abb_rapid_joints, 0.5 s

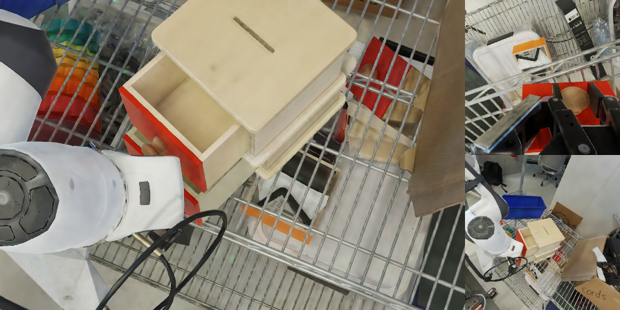R joints 51 44 -43 -131 110 160 -69, 527 -36 52, 36 -3 -93, 28 96 7, 33. Camera 328 -244 888, 32 16 -93, 46 -89 0
MoveAbsJ [51.1,44.3,-43.2,-130.7,109.7,160.3,-68.8], vmax, fine, tool0;
g_MoveTo 33.5;

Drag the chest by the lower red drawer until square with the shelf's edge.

MoveAbsJ [57.7,36.1,-41.9,-140.1,110.9,162.8,-69.0], vmax, fine, tool0;
g_MoveTo 0.0;
